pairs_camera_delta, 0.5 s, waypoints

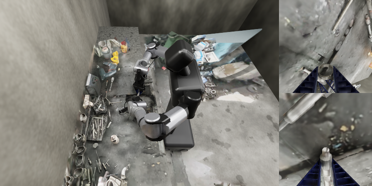R -7 8 1285, -5 66 75, 93 30 -21, 20. L -91 77 1166, -29 -2 96, -55 -81 -18, 30. Camera 1080, 0 -57 -82

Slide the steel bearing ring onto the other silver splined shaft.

R: position x=+2 y=+3 z=+3 rotation rx=-0.1 ry=+0.1 rz=-0.3 grip=-20 | L: position x=+0 y=-4 z=+3 rotation rx=+1.0 ry=+0.5 rz=+1.0 grip=-30
